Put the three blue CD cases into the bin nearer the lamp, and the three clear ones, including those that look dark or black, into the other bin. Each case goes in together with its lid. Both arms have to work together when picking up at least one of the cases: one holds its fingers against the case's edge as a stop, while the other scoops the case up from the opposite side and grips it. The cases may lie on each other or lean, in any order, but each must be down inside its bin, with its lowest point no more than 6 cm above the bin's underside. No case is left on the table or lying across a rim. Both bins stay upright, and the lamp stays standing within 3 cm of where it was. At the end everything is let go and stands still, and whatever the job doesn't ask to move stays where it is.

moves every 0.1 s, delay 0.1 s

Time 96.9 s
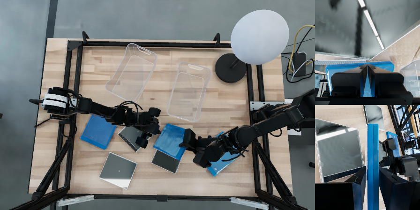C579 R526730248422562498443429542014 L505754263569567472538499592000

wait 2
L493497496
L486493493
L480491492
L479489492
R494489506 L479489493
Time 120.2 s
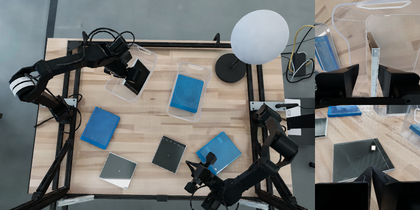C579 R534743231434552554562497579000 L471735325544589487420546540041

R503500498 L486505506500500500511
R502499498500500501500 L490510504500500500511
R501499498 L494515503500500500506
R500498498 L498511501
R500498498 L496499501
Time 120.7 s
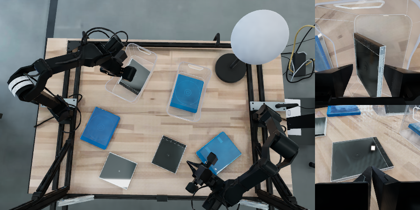C579 R535744231434552554562497578000 L468739327544589487420546539055

R500498498 L495491502
R500498498 L495490502
R499498499 L497492502
L497493502
L498494501
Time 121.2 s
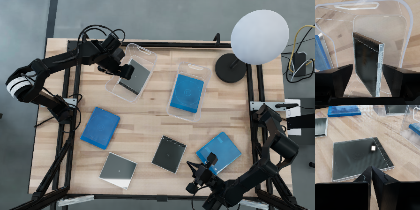C579 R535744230433552554562498579000 L466736328544589487420546540055

L498495501
L498495501
L498494501
L499495501
L500497500
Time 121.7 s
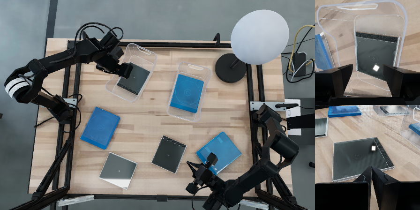C579 R535743230433551554562498579000 L465734328544589487420546539055

hold
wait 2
L496489502
L492478504
L490473505
L489474504
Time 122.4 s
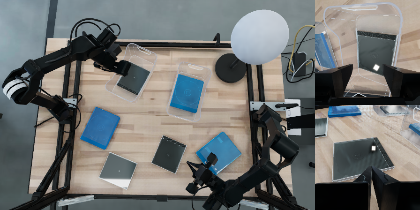C579 R535743230433551554562498579000 L462727330545589487420546540055

L505482495500499501505
L519490485500498502506
L527495478500497502509
L528495477500497502506
L525496478500497502500
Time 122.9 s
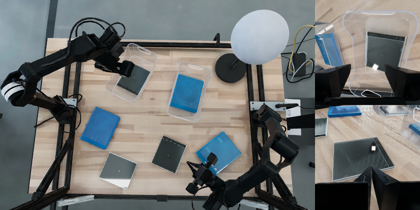C579 R535743230433551554562498579000 L471720321542590489418544537065

L524498477499497502506
L524500475499497503506
L526499473499498502500
L516500483
L515502482500498502505
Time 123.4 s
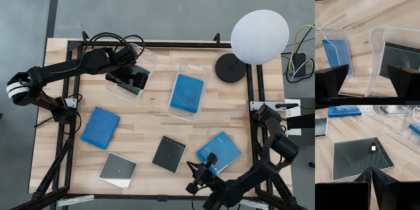C579 R535743230433551554562498579000 L481720310540591489416542534070

L518503477500497502505
L522503470500497502500
L514501482
L514502481500498501506
L517504476500497502506
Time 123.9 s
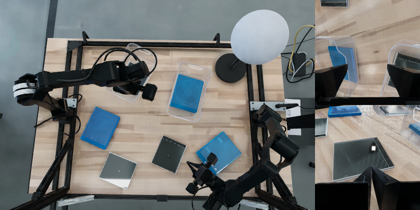C579 R535743230433551554562498579000 L489721300538592491414539532076

L520506467499498503500
L513504480
L512505480500498501500
L514507475500497502500
L517508467500497502500
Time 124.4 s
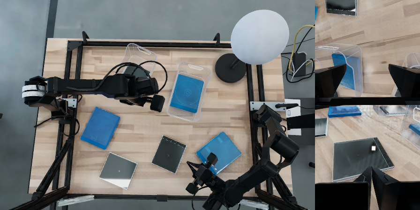C579 R535743230433551554562498579000 L496724286535593492411536527080

L510506479
L509507480500498502500
L512510475500498502500
L514511466499498502500
L508508479
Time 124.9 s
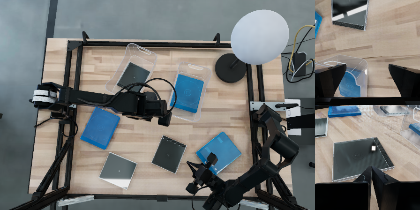C579 R535743230433551554562498579000 L502728272532594492409533524080

L508508479500498501500
L509512474500497502500
L510515466499497503500
L507509479
L505511480500498501500
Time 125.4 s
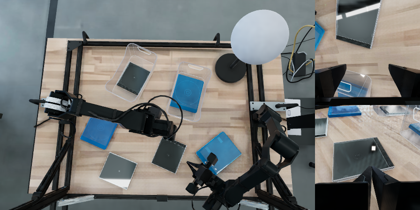C579 R535743230433551554562498579000 L505733260530595493407531521080

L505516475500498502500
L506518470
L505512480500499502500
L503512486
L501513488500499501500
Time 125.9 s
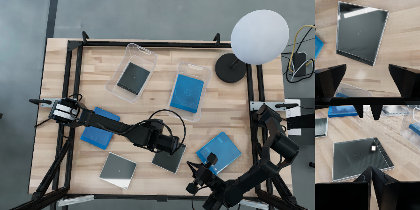C579 R535743230433551554562498579000 L507739250528596494406528519080

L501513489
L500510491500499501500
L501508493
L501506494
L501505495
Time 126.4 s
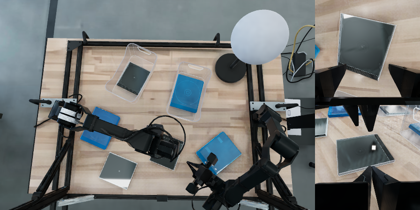C579 R535743230433551554562498579000 L507744246527596494405527518080

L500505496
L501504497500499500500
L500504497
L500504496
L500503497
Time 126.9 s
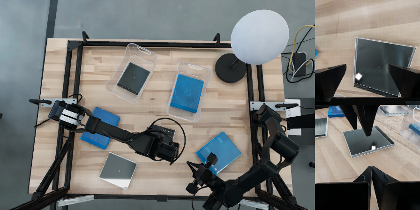C579 R535743230433551554562498579000 L507746244527596494405527517080

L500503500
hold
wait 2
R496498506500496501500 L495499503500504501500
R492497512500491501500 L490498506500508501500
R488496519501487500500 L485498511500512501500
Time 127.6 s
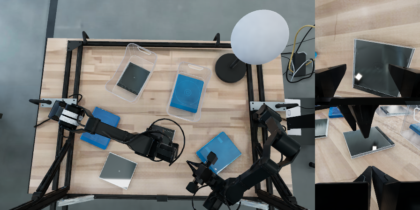C579 R534743233430551550557499582000 L506746245526596494406526521080

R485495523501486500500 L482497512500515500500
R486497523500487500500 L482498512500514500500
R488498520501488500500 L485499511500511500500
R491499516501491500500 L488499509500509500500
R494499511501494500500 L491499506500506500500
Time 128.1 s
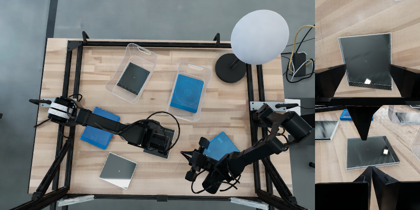C579 R527741243421551533538498593000 L498745251523596488413526541080

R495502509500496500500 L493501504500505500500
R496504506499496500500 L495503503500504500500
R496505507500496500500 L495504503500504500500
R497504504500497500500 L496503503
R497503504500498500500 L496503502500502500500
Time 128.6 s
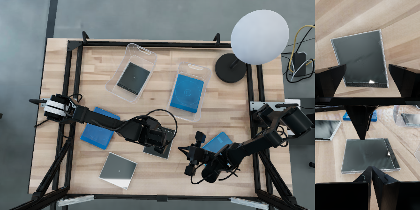C579 R525743246419551528532499595000 L495746253523596487415526546080

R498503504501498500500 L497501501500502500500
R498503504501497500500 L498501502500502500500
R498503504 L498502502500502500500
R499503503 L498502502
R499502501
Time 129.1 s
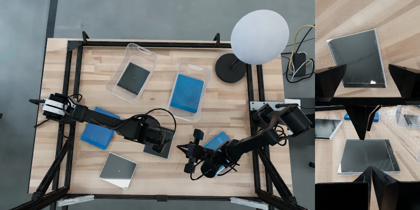C579 R524744248418551526530499596000 L494747254522597486417526549080

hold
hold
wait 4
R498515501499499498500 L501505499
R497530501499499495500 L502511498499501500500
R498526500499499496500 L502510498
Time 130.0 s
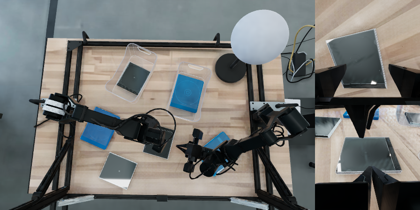C579 R524750248419554525529499596000 L494749254523596486417527549080

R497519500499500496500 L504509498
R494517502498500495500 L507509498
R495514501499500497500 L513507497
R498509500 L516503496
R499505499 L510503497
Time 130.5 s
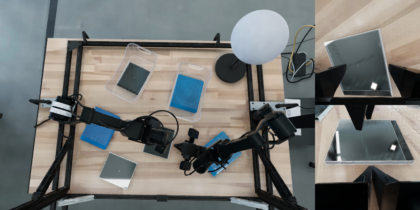C579 R522757248422558524528499596000 L499753252522596485417527549080

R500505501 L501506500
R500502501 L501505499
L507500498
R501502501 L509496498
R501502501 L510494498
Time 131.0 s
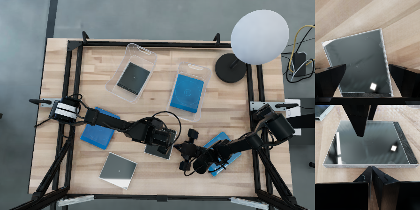C579 R522758248422558524528499596000 L499754252520597486416524549081

L510493497506500495500
R500502501 L512490495511501490500
R499501502 L510488495514503489500
R499501502 L509486495514504488500
R499502502 L509486495515503488500
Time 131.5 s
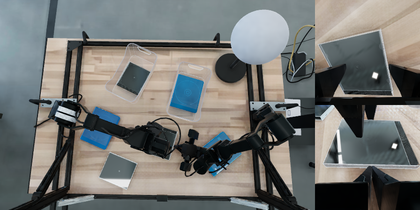C579 R522758247422558523528499596000 L500754251526596503420520557081

R500502502 L509486494515501488500
R499502503 L510486495515498488500
R499502503 L510488496516495489500
R499501503 L511488497513491490500
R499501502 L512488498510488491500
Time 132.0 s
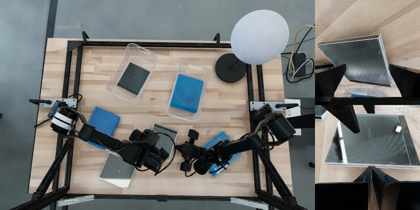C579 R523758247422558523527499596000 L500752251538587531421513560081

R499502503 L512487499504485492500
R498501503 L511487500500484494500
R498502504 L510486501494484494500
R498501503 L508486502491484494500
R498501504 L506486502487488492500
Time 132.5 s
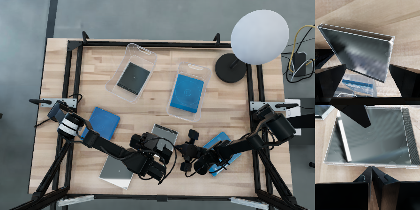C579 R523758247422558523527499596000 L503747253534584542409518537081

R498501503 L506486500485492489500
R499502503 L504486499485498486500
R499502503 L504485499485501484500
R499501503 L504485499486503482500
R500502502 L502487499488504482500
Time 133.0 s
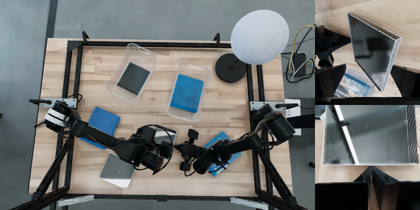C579 R522758248422558523528499596000 L505740253555582519417550523081

L501491499489505484494
L502492499490505485494
L502498500490506490474
L503501500490507494477
L501503500491508497462
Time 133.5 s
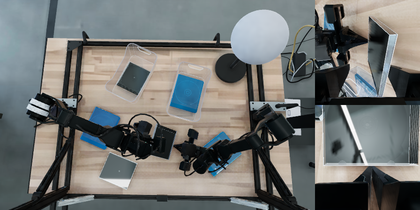C579 R522758248422558524528499596000 L506737252569572500429568520055

L500504499491509499474
L500503500495506500485
L499502500498502500470
L497503500501500500471
L498503500500500500484
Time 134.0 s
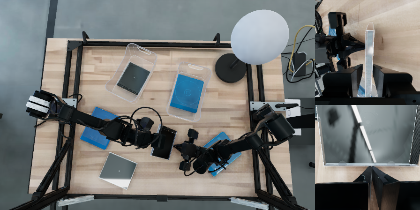C579 R522758248422558524528499596000 L505739252569572489431569520011

L500501500500500499490
L500501499500500500491
L501500500500500500491
hold
hold
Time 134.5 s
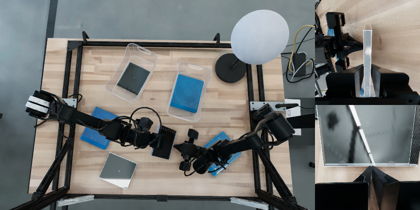C579 R522758248422558524528499596000 L505739253569572489431569520010

hold
R499491496500496500500 L491494506
R499483493500492501500 L482489514500501500491
R493480489500490502500 L477485520501502500491
R487481486499490503500 L475485522501503501491
R487484487499492502500 L477486520
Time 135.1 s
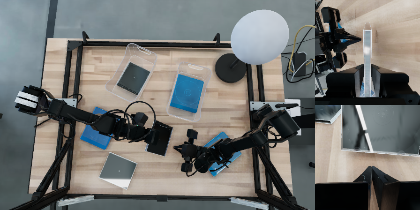C579 R520753245420558515517499599000 L498734260569571488432570522010

R486484487499493502500 L479486521
R484484486499493502500 L478484523500502500491
R483484485499492503500 L477484526
R483487486500492502500 L478484526501502501491
R482487486499492502500 L479484527
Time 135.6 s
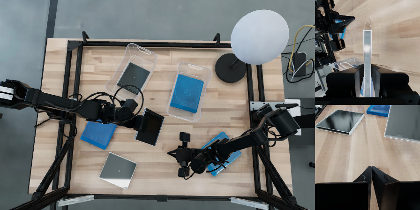C579 R512747238417556503503500600000 L487725273568572486432569524010

R481488486499493502500 L480484527501502501491
R488492491499495502500 L488490516
R488491492499496502500 L488491517500502501491
R486492490500495502500 L486486522
R483489487500494502500 L483482529500502500491
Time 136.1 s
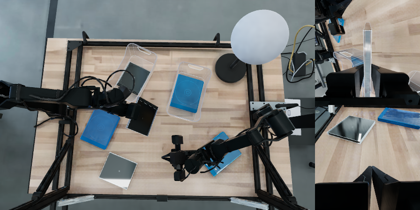C579 R506744234416555496495500600000 L480719283567573484432569526010

R490493492500496502500 L489489516
R490493492499496502500 L490489517
R487492491499495502500 L488487524500501500491
R484491489500494502500 L485484531501502500491
R490493492500496501500 L491490518
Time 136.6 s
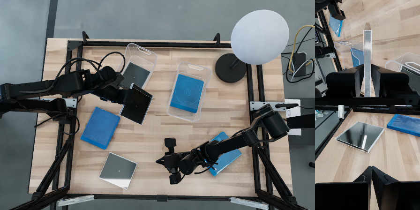C579 R499742230416553488486500599000 L475712295567573483433569527010

R491493493499496501500 L492490519
R489493491499496502500 L490487526500501500491
R486493490500495502500 L488486532
R491494493500497501500 L492492519
R492495494499497501500 L493493520500502501491
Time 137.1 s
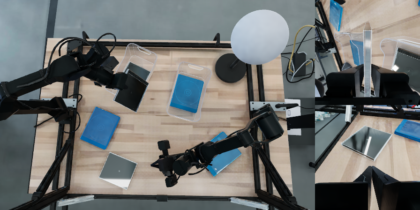C579 R495741227417553483480500598000 L471707307567572482433569529010

R490494492499496502500 L492490527
R487493491500495502500 L491487534500502500491
R492494494500497502500 L495493520
R493495496499498501500 L496495522
R491495494499497501500 L496496528500502500491
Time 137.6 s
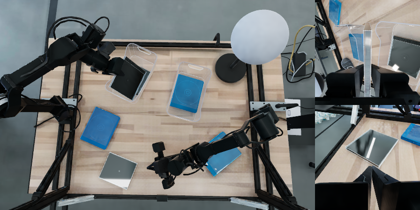C579 R491741224417552479475500597000 L468703319566573480433568530010

R489493492500496502500 L494495536
R490494492500496502500 L496508532501502500491
R491498493499497502500 L498520529501502501491
R492498495499498502500 L499521520
R493499495500498501500 L506523506502501504491
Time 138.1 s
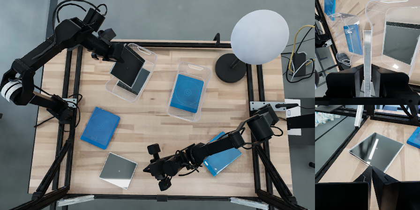C579 R486741222418551474470500595000 L467708335565573479434567533010

R492497495500498501500 L513528496504500508491
R494497495499497501500 L514528493503500509491
R495498496 L512528494503500509491
R495499496500498501500 L512531494504500510491
R495498496 L510527495504499509491
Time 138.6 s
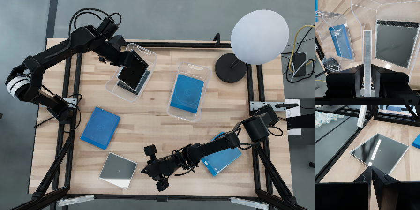C579 R484742220419551471466500594000 L473722331554583484426555538010

R495498495500498502500 L509524496503499507491
R495498494 L509527496503500507491
R494497496499498501500 L508518496502500505517
R495497496 L507503496501500502517
R496496496 L497500501500500500528
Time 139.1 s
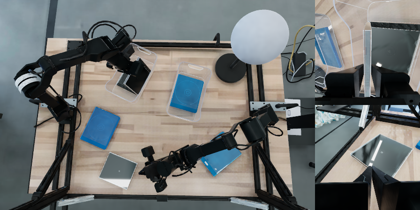C579 R481743219420550468464500593000 L478731329546588488421547540024

R496497497500499502500 L487505506500500500516
R497496497 L482509508499500500519
R497497498 L482508508499500500511
R498496498 L487514506500500501511
R498495499499499501500 L492519503500500501506
